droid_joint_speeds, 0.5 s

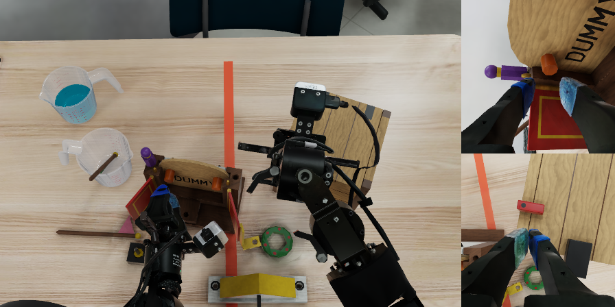R joints 16 11 -29 106 -2 -40 -84, 333 -101 189, 58 -9 -81, -17 -99 0, 0. L joints 15 -9 28 72 70 35 20, 287 107 104, 99 3 -15, -13 -25 -96, 24. Camera 1 2 865, 43 0 -90, 0 -100 0

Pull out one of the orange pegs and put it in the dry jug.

[-0.01, -0.03, 0.01, 0.00, -0.04, 0.01, 0.01, 1.00, 0.00, 0.00, 0.00, 0.00, 0.00, 0.00, 0.00, 0.75]
